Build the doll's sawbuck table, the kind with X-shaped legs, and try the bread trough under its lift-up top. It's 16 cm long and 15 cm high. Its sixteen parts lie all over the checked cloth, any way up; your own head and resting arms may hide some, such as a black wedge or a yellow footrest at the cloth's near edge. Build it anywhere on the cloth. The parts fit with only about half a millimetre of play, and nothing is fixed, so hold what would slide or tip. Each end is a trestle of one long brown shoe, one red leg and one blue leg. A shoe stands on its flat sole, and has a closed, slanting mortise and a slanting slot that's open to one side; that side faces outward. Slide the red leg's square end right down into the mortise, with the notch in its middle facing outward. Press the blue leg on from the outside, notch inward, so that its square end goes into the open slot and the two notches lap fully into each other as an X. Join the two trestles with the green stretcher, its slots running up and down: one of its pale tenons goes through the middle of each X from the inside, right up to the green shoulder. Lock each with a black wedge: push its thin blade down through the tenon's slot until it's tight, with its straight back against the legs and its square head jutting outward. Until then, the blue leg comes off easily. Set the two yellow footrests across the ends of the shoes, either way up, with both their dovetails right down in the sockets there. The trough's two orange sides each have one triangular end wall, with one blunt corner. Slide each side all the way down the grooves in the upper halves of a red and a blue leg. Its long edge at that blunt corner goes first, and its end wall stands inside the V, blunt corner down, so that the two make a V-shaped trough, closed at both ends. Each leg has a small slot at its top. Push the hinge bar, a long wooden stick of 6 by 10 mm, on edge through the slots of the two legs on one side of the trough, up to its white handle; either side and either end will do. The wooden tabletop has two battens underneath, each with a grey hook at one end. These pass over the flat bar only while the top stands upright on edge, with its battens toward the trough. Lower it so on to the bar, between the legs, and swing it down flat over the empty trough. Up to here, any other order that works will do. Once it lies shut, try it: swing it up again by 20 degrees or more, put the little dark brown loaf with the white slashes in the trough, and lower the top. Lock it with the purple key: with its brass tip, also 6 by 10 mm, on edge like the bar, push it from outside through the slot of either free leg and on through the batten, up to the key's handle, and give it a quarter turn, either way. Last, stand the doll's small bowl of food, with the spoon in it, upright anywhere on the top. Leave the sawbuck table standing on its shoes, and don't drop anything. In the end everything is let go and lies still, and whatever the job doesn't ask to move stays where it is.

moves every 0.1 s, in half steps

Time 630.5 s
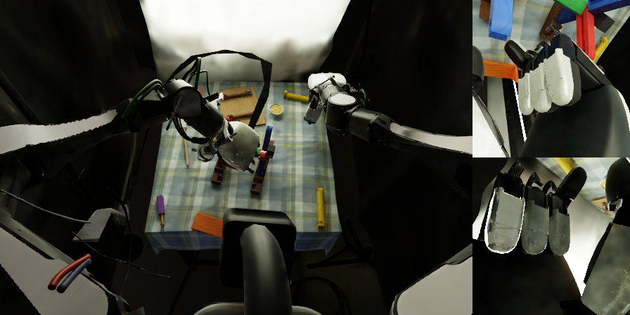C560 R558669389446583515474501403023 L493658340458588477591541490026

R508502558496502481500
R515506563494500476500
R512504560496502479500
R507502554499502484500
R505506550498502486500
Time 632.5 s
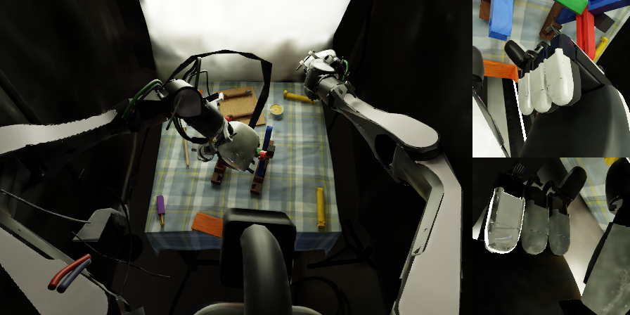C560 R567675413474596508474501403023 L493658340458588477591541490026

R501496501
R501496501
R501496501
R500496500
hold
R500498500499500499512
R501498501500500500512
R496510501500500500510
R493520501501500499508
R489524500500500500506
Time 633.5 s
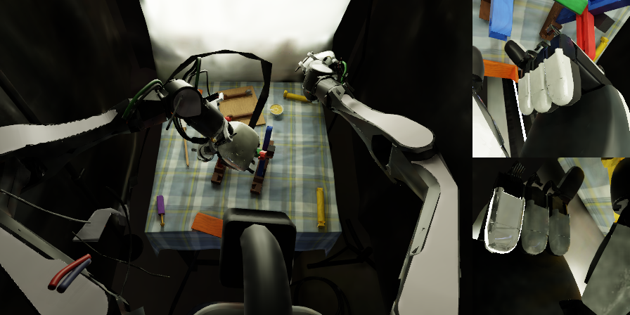C560 R566677413475596508474501403031 L493658340458588477591541490026

R487524498499500499505
R492518500499500499505
R493516501
R493514501
R494514500
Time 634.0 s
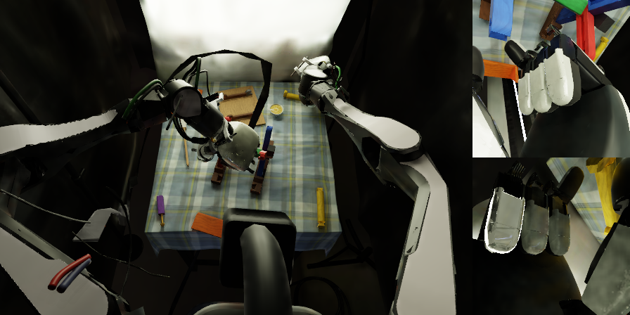C560 R565681413475597507474500403031 L493658340458588477591541490026

R492514500
R494510500
R497504500
hold
hold
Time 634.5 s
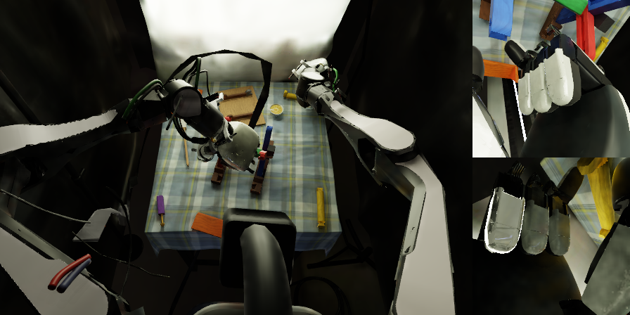C560 R564683413475597507474500403032 L493658340458588477591541490026

hold
hold
R501502501500500500467
R501504501500500500467
R500504500500500500481
R499504499500500500492
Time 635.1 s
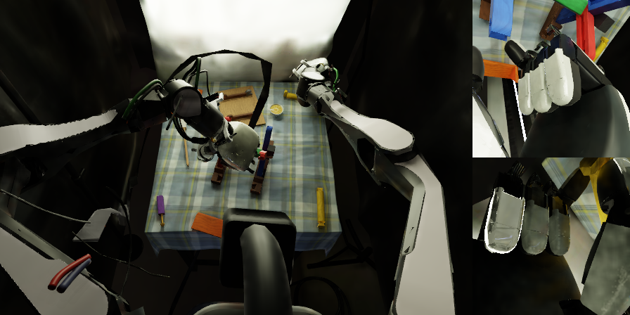C560 R564683413475597507474501403012 L493658340458588477591541490026

R499504499500500500492
R499504499500500500492
R500504497
R500504497
R500504497
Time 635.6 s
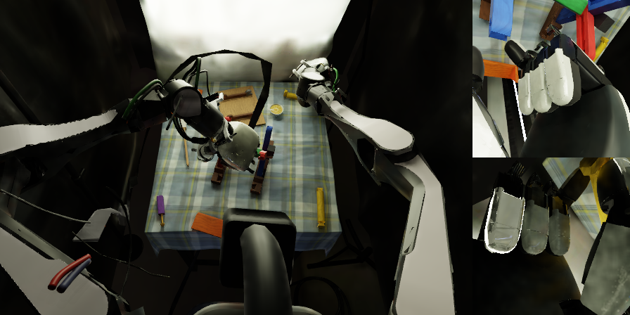C560 R564683414475597508474501403012 L493658340458588477591541490026

hold
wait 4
R500502497499500499529
R499502499499500499529
R500500500500500500521
R497498503501500501514
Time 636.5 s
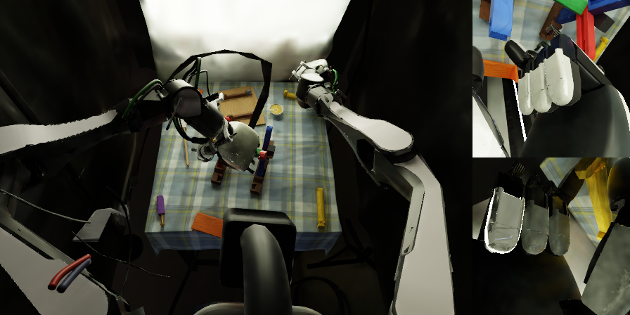C560 R564684413476597507474501403027 L493658340458588477591541490026

R497496503501500501509
R499496501500500500507
R499496501500500500505
R497496503501500501505
R499496501501500501505
R499496501500500500505
